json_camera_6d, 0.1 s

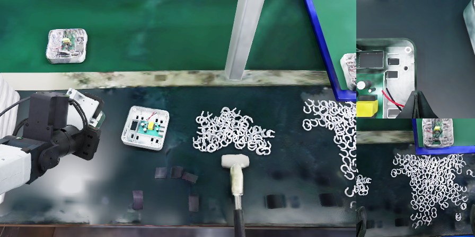R 379 -56 466, 4 -4 100, 100 1 -4, 98. L -202 33 753, 23 -11 97, 92 34 -18, 2. Camera 712, -2 -43 -90
{"right": {"position": [0.379, -0.056, 0.466], "rotation": [0.006, -0.999, -0.043, 0.999, 0.008, -0.037], "gripper": 0.098}, "left": {"position": [-0.202, 0.033, 0.753], "rotation": [0.312, -0.933, -0.181, 0.922, 0.343, -0.180], "gripper": 0.002}}

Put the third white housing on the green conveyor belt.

{"right": {"position": [0.379, -0.056, 0.466], "rotation": [0.006, -0.999, -0.043, 0.999, 0.007, -0.037], "gripper": 0.098}, "left": {"position": [-0.203, 0.024, 0.733], "rotation": [0.312, -0.933, -0.179, 0.922, 0.343, -0.180], "gripper": 0.000}}
